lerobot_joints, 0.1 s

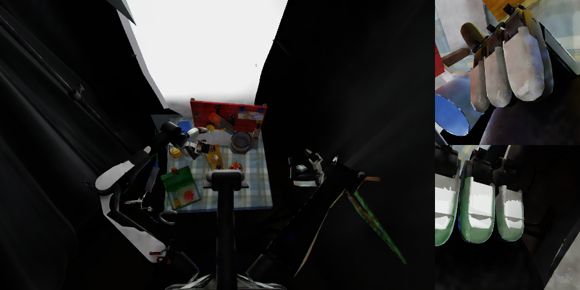R joints -104 -36 69 -35 73 -163, 410 -337 145, 93 -5 -37, 22 -72 66, 60, tips 47 121 71, 59 41 84, 27 85 -5, 45 78 -12, 57 81 -32. L joints 5 -72 77 -5 75 -95, 514 83 136, 87 -38 -31, -29 13 -95, 53, tips 35 -113 75, 40 -37 83, 18 -76 6, 34 -76 -8, 48 -75 -21. Camera -30 3 1076, 47 2 -88, 1 -100 -1
{"right_j1.pos": -104.1, "right_j2.pos": -35.7, "right_j3.pos": 69.3, "right_j4.pos": -35.0, "right_j5.pos": 73.3, "right_j6.pos": -162.5, "right_grip.pos": 63, "right_thumb_x.pos": 47.4, "right_thumb_y.pos": 120.9, "right_thumb_z.pos": 70.8, "right_index_x.pos": 58.8, "right_index_y.pos": 40.7, "right_index_z.pos": 84.2, "right_middle_x.pos": 27.1, "right_middle_y.pos": 84.9, "right_middle_z.pos": -4.5, "right_ring_x.pos": 45.1, "right_ring_y.pos": 78.2, "right_ring_z.pos": -12.1, "right_little_x.pos": 56.7, "right_little_y.pos": 80.5, "right_little_z.pos": -31.7, "left_j1.pos": 5.3, "left_j2.pos": -71.6, "left_j3.pos": 77.4, "left_j4.pos": -5.5, "left_j5.pos": 74.8, "left_j6.pos": -95.2, "left_grip.pos": 56, "left_thumb_x.pos": 35.3, "left_thumb_y.pos": -112.9, "left_thumb_z.pos": 74.7, "left_index_x.pos": 39.6, "left_index_y.pos": -36.8, "left_index_z.pos": 82.7, "left_middle_x.pos": 18.4, "left_middle_y.pos": -76.1, "left_middle_z.pos": 5.5, "left_ring_x.pos": 33.6, "left_ring_y.pos": -75.6, "left_ring_z.pos": -7.9, "left_little_x.pos": 48.4, "left_little_y.pos": -75.3, "left_little_z.pos": -21.1}

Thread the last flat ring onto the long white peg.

{"right_j1.pos": -104.1, "right_j2.pos": -35.7, "right_j3.pos": 69.3, "right_j4.pos": -35.0, "right_j5.pos": 73.3, "right_j6.pos": -162.5, "right_grip.pos": 66, "right_thumb_x.pos": 47.4, "right_thumb_y.pos": 120.5, "right_thumb_z.pos": 70.8, "right_index_x.pos": 58.8, "right_index_y.pos": 41.0, "right_index_z.pos": 84.1, "right_middle_x.pos": 27.1, "right_middle_y.pos": 84.9, "right_middle_z.pos": -4.5, "right_ring_x.pos": 45.1, "right_ring_y.pos": 78.2, "right_ring_z.pos": -12.1, "right_little_x.pos": 56.7, "right_little_y.pos": 80.5, "right_little_z.pos": -31.7, "left_j1.pos": 4.5, "left_j2.pos": -66.3, "left_j3.pos": 72.2, "left_j4.pos": -9.1, "left_j5.pos": 76.2, "left_j6.pos": -98.8, "left_grip.pos": 62, "left_thumb_x.pos": 35.3, "left_thumb_y.pos": -112.7, "left_thumb_z.pos": 74.7, "left_index_x.pos": 39.7, "left_index_y.pos": -37.5, "left_index_z.pos": 82.5, "left_middle_x.pos": 18.4, "left_middle_y.pos": -76.0, "left_middle_z.pos": 5.5, "left_ring_x.pos": 33.6, "left_ring_y.pos": -75.6, "left_ring_z.pos": -7.8, "left_little_x.pos": 48.5, "left_little_y.pos": -75.3, "left_little_z.pos": -21.1}
